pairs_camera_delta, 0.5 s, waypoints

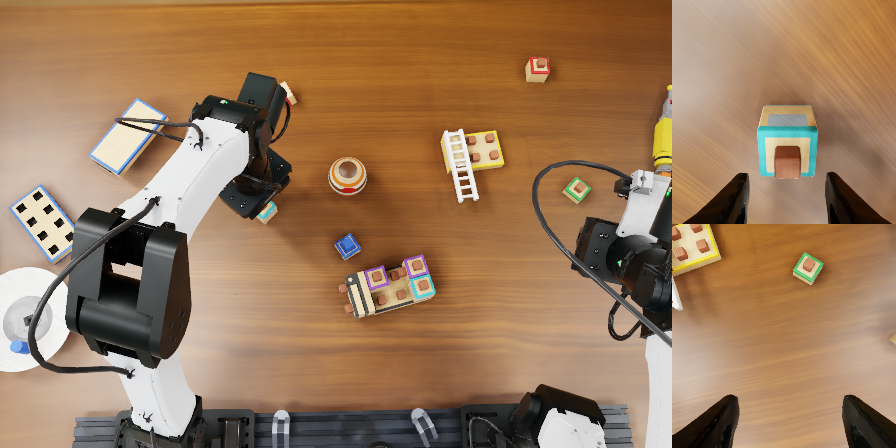R 346 22 736, 11 -20 97, 97 21 -6, 53. L -118 -37 897, 1 32 95, 67 -71 23, 38. Camera 903, 0 -31 -95

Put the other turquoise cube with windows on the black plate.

R: position x=+0 y=+0 z=+0 grip=+1 | L: position x=-4 y=+3 z=+15 rotation rx=+0.3 ry=-0.1 rz=-0.1 grip=-1
